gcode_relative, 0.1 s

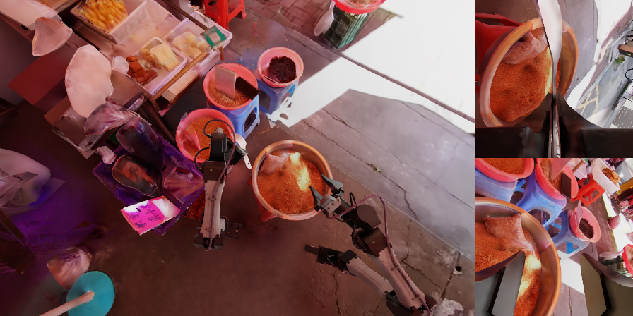R 265 -31 850, 54 82 -17, 72 -35 60, 60. L 331 276 801, 67 -29 -68, 52 -47 71, 5. Camera 44 233 1671, 28 7 -96, 26 -97 0

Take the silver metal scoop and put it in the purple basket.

T1 G91 G1 X0.0 Y0.0 Z0.0 A0.0 B-0.1 C0.2 S61.2
T2 G91 G1 X-12.4 Y25.0 Z1.3 A4.1 B0.9 C1.2 S0.0
